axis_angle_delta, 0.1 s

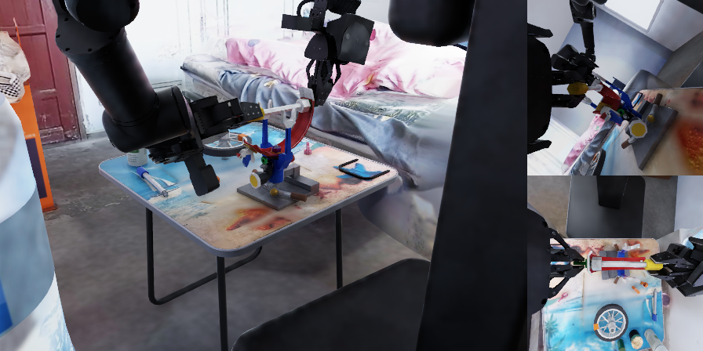R 338 -110 197, 1 24 -97, 100 -6 -1, 7. L 352 66 195, -7 -100 -1, 84 -5 -54, 24. Camera -349 657 461, 69 -61 -40, -66 -75 0

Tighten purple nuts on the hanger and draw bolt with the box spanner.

right gripper: 0.0
left position: -0.3 0.0 -0.2; rotation: -0.05 -1.00 0.00 17.5; gripper: 0.0
